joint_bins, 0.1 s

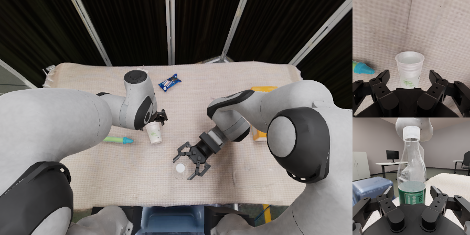R joints -10 35 14 -137 46 90 147, 225 -26 98, -70 71 -2, 71 70 0, 80. L joints -14 8 -3 -145 -8 146 -74, 409 116 69, -14 -5 -99, 33 -95 0, 85. Camera 151 -7 856, 36 2 -93, 6 -100 0

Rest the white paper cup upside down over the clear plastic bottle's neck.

125 130 124 136 122 122 130 254 128 135 128 128 127 136 129 254
